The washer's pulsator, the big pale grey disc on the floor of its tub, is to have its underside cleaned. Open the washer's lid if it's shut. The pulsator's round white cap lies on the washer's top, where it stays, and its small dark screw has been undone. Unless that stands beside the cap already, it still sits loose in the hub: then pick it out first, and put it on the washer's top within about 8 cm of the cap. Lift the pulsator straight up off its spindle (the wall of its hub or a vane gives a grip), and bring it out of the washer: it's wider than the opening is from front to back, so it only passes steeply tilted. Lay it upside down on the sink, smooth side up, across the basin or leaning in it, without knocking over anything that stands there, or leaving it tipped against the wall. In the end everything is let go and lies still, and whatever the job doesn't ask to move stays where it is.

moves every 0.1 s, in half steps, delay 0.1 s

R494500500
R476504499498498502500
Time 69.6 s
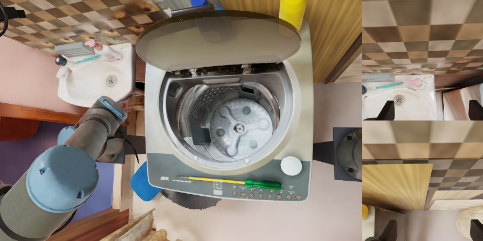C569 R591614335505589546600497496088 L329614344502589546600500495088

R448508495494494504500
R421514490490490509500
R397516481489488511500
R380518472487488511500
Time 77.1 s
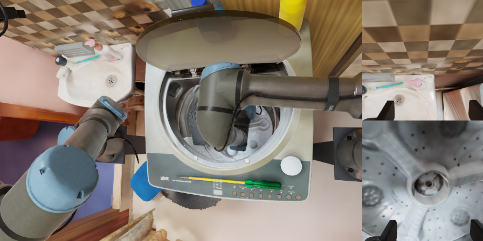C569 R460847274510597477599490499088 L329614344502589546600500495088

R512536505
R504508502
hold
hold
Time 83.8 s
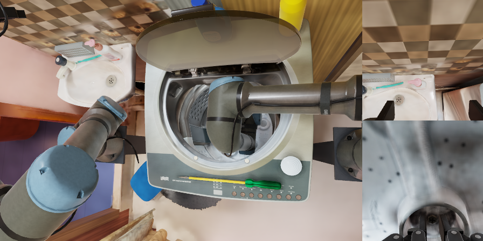C569 R461864275507599486590500544019 L329614344502589546600500495088

R500504500
R500500500
hold
R502498500
R494500500
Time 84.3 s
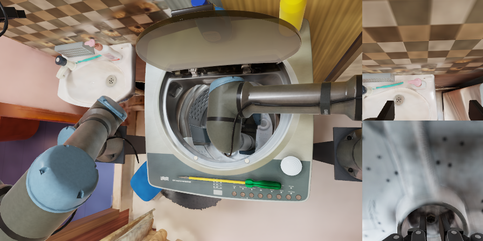C569 R461864275508599486590499544019 L329614344502589546600500495088

R494500500
R496500500
hold
hold
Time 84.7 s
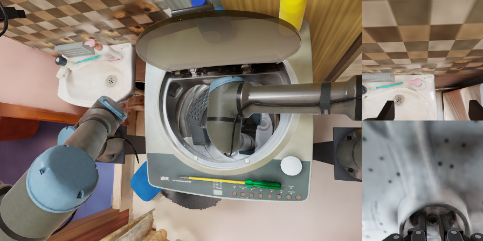C569 R461864275507599486590500544019 L329614344502589546600500495088

R498500500
R496500498
R496498498500500500495
R498498498500500500495
R500498500500500500492
hold
R498498500500500500486
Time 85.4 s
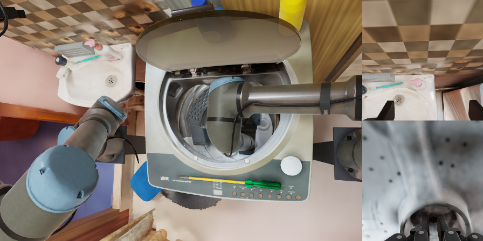C569 R461864275508599486590499544012 L329614344502589546600500495088

R496498500500500500488
R496498500500500500489
R496500500500500502489
R498494500
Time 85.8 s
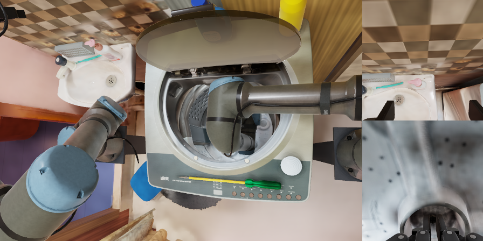C569 R461864275508599486590499544011 L329614344502589546600500495088

R498490500
R498482500
R496478500
R496470500
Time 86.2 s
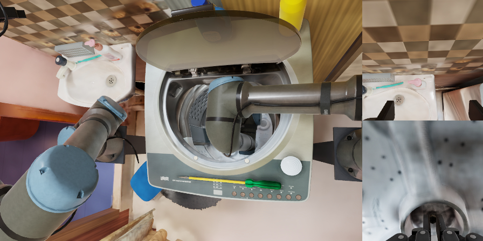C569 R461862275507599486590500544011 L329614344502589546600500495088

R496466500
R498454500494500498490
R502448498490500495490
R502462500492500496490
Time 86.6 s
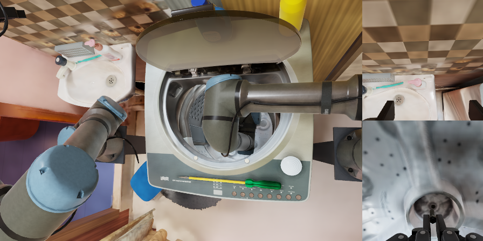C569 R460854274508598483590500544011 L329614344502589546600500495088

R502484500
hold
R504502502
R504502502
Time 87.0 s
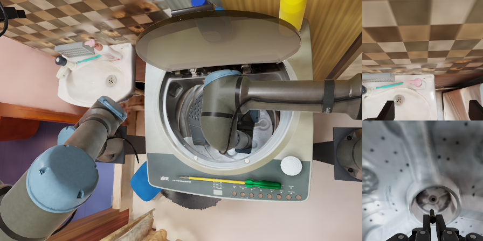C569 R460852275508598482590500544011 L329614344502589546600500495088

R504502502
R504502500
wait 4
R488458495498504494490
R477418489493508490490
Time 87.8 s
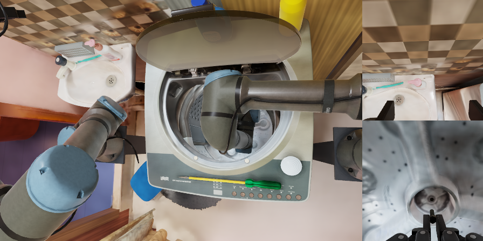C569 R461851274509598482590500544011 L329614344502589546600500495088

R469380484491512488490
R471380481493514488490
R479382483495514488490
R483388483495512488490
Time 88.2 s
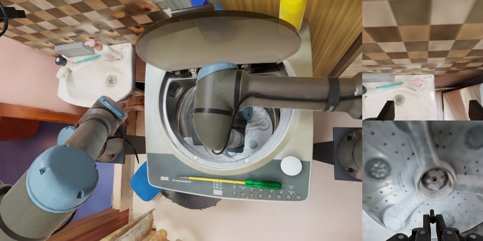C569 R456831271516596477593494536011 L329614344502589546600500495088

R491386482493510490490
R495380480493512488490
R503380480495512488490
R505386482495512488490
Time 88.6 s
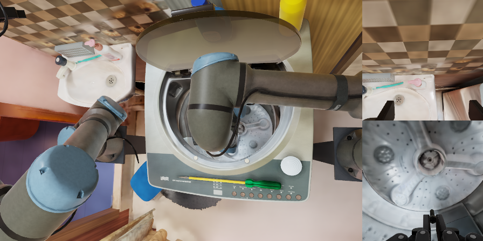C569 R456810268521594472595488530011 L329614344502589546600500495088

R513386481495512488490
R517382479495512488490
R523384479495512488490
R525390479495512488490
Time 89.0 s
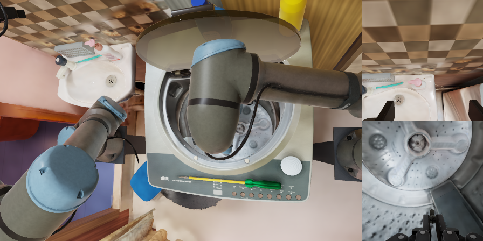C569 R460788264526591467595481523011 L329614344502589546600500495088

R525388481497510490490
R523382483501510490490
R503386490508502496490
R488394497512496499490
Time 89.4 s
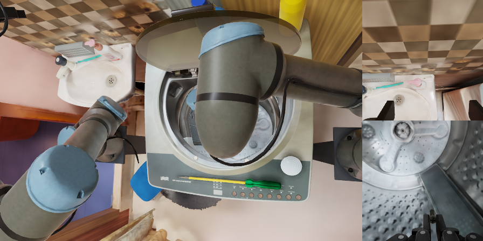C569 R464770262530589466595475518011 L329614344502589546600500495088

R478394501516490503490
R480386501518492503490
R486382499518492505490
R490382499518492505490
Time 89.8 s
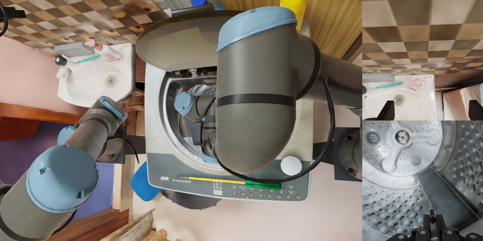C569 R460751262529593478595475521011 L329614344502589546600500495088

R498384500518492507490
R500384500518492507490
R508380502518492507490
R510374501518490507490
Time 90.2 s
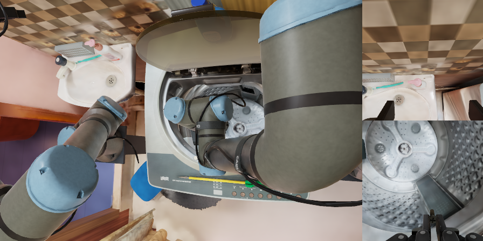C569 R461730262527596490594476523011 L329614344502589546600500495088

R518378503518492507490
R520386503518492509490
R528390507518494509490
R532386508519492511490
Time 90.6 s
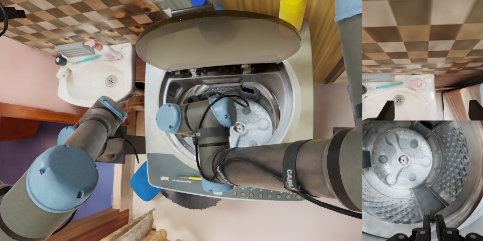C569 R464709263522597503594478525011 L329614344502589546600500495088

R539390512519492511490
R539398512517492511490
R524438507510496505490
R510472501
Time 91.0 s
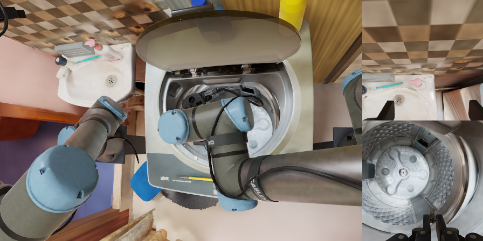C569 R471691265516598514594481527011 L329614344502589546600500495088

hold
hold
hold
R505502490500502500490
R522514461498508498490
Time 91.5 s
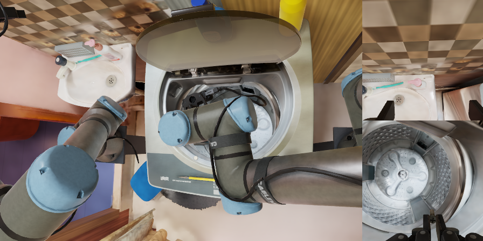C569 R471691265516598514594481527011 L329614344502589546600500495088

R548528425496514494490
R575540394495522488490
R598546383495526484490
R614548384499528482490
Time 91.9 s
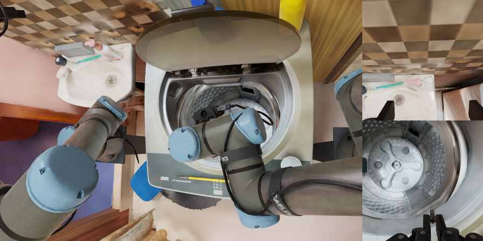C569 R482697248523597509596475516011 L329614344502589546600500495088

R619544398501528482490
R612538416505526482490
R593528439505522484490
R562518465503514490490
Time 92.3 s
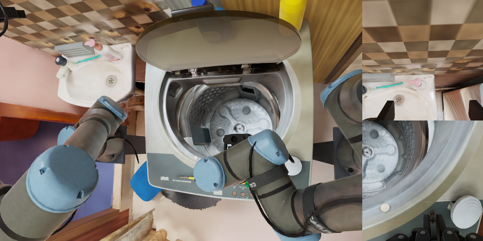C569 R502704232535593506594465500011 L329614344502589546600500495088

R529508486502506496490
R508502498
hold
hold
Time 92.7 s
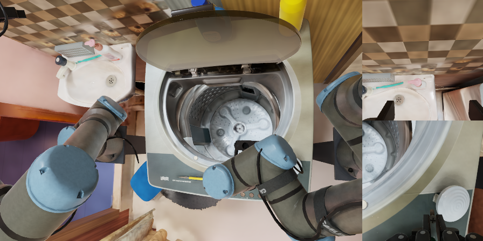C569 R506705230537593506593463497011 L329614344502589546600500495088

hold
R500502498
R500504498
R500504496
R502506496
R502506496
R502506496
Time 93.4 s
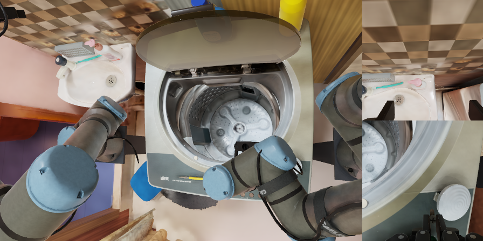C569 R506706230537593506593463497011 L329614344502589546600500495088

R502504498
R502506496
R502506496
R500506496
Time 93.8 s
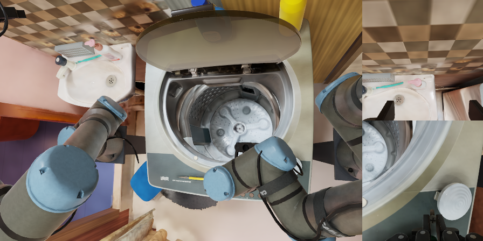C569 R506707229537593506593463497011 L329614344502589546600500495088

R502504496
R502506496
R502506496
R500506498
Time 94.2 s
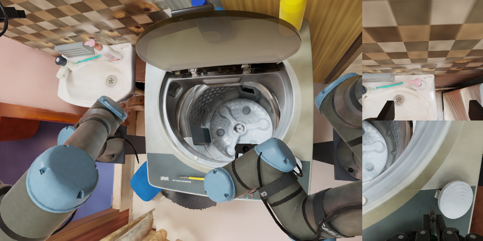C569 R506708228537593506593463497011 L329614344502589546600500495088

R502504498
R502504496
R502506496
R500506496
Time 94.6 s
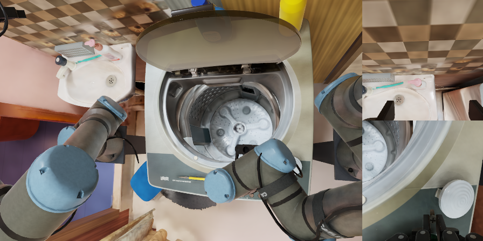C569 R506708228537593506593463497011 L329614344502589546600500495088

R502506496
R502504496
R502506496
R502504498
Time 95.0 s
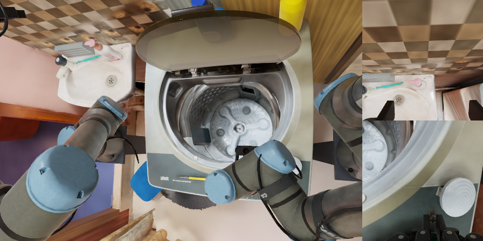C569 R506709227537593506593463497011 L329614344502589546600500495088

R502506498
R502506500
R500506500
R500506500
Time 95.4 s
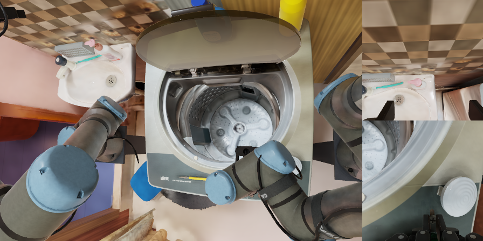C569 R506710227537593506593463497011 L329614344502589546600500495088

R500506500
R500508500
R502508502
R502508502
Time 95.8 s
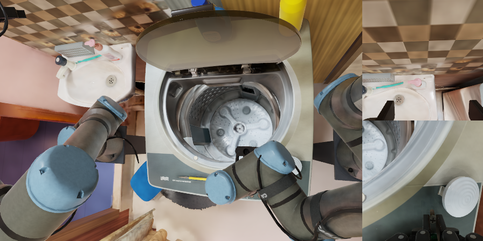C569 R506711227537593506593463497011 L329614344502589546600500495088

R502506502
R502506500
R502504500
R500506500
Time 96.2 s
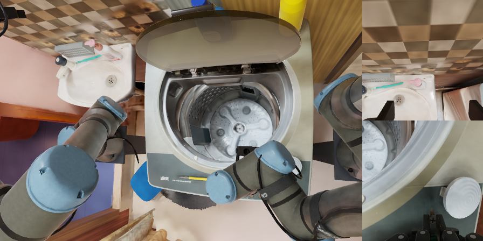C569 R506712227537593506593463497011 L329614344502589546600500495088

R500506502
R500508502
R502506502
R502506500
